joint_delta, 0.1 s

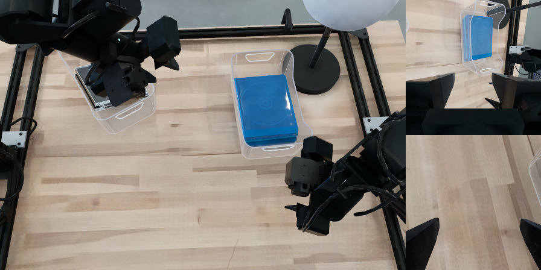R joints 36 80 47 -39 20 46, -122 -202 93, 10 46 -88, 97 -23 0, 71. L joints 5 93 98 -58 -6 92, 51 49 293, 16 -60 -79, 3 -79 61, 53. Camera -309 -14 808, 41 -1 -91, -4 -100 -1

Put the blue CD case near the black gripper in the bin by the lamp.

R500500500500500500499 L499494492503501504501
